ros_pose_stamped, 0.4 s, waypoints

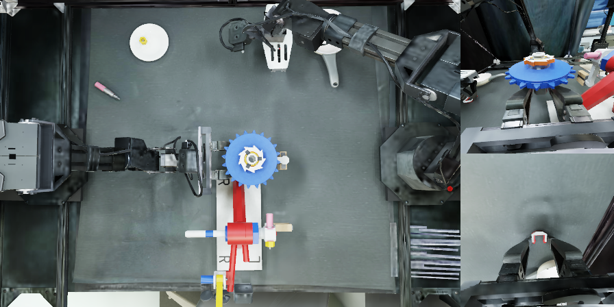R 288 -111 13, 1 0 -100, 100 0 1, 33. L 6 -35 105, 0 -100 0, -100 0 0, 28. Camera -21 -3 832, 6 1 -100, 0 -100 -1
right_pose: {position: {x: 0.2876, y: -0.1109, z: 0.0134}, orientation: {x: 0.706, y: 0.708, z: 0.001, w: 0.003}}
right_gripper: {position: 0.0331}
left_pose: {position: {x: 0.0065, y: -0.0347, z: 0.1049}, orientation: {x: 0.499, y: -0.498, z: 0.500, w: 0.502}}
left_gripper: {position: 0.0282}

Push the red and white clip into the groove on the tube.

right_pose: {position: {x: 0.2847, y: -0.1117, z: 0.0349}, orientation: {x: 0.706, y: 0.708, z: -0.005, w: 0.001}}
right_gripper: {position: 0.0291}
left_pose: {position: {x: 0.0066, y: -0.0347, z: 0.1047}, orientation: {x: 0.499, y: -0.498, z: 0.501, w: 0.502}}
left_gripper: {position: 0.0000}
